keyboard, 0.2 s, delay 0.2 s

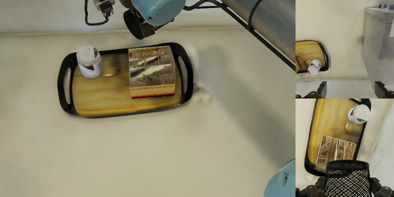R -25 539 578, 11 94 33, -33 -28 90, 85. L -458 431 378, 1 88 48, -100 0 2, 88. Camera 855, -2 85 53, 100 2 0

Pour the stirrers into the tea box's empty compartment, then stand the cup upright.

R> d29 f40 w12 i3 q2 l6 x39
